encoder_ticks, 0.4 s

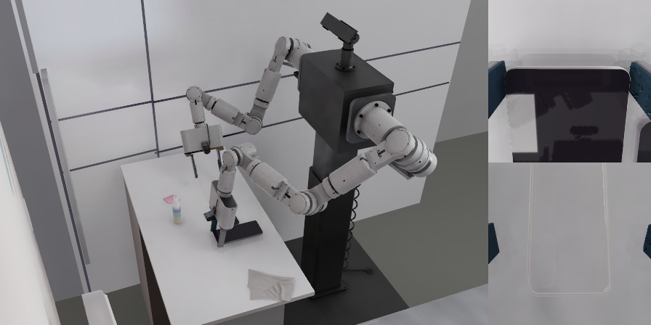R joints -66 97 120 -99 17 129 -103, 420 -237 64, 1 54 -84, 100 -1 1, 93. L joints -132 -109 152 -65 -21 97 -64, 489 90 28, 17 0 -99, 0 -100 0, 75. Camera 872 1410 1275, -28 -78 -56, -94 34 0
1295,3151,3408,921,2242,3518,876,93,544,811,3778,1308,1814,3146,1318,75

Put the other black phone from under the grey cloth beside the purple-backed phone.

1295,3151,3408,921,2242,3518,876,94,546,810,3784,1317,1817,3136,1317,34
